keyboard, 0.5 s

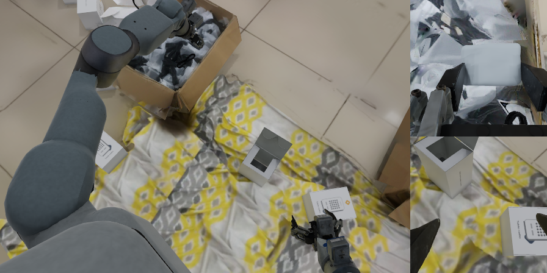R 320 927 100, -2 73 69, 98 -14 17, 101. L -35 981 787, 27 90 35, 79 0 -62, 55. Camera 1181, 0 93 36, 100 0 0

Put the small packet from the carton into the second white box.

L> d1 r39 s17 x4
